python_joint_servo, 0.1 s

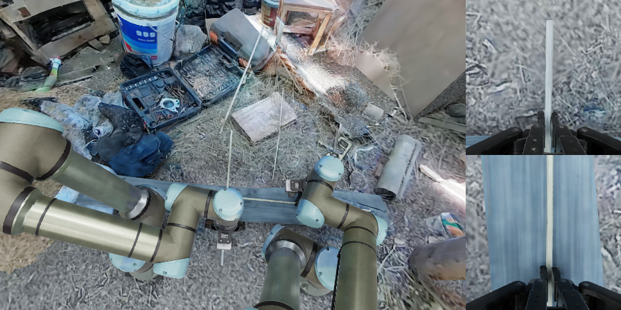R joints 68 -127 151 -113 -88 69, 235 -243 82, 0 5 -100, 100 0 0, 8. L joints -7 -115 139 -112 -90 -98, 102 28 121, 0 5 -100, -3 100 5, 9. Camera -93 -7 1045, 47 3 -88, 8 -100 1
right.servo_j([1.191, -2.209, 2.629, -1.972, -1.532, 1.208])
right.gripper.move(0.008)
left.servo_j([-0.115, -2.007, 2.430, -1.957, -1.578, -1.702])
left.gripper.move(0.009)

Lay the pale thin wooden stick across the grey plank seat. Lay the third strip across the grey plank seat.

right.gripper.move(0.000)
left.servo_j([-0.183, -2.017, 2.468, -1.987, -1.582, -1.768])
left.gripper.move(0.000)
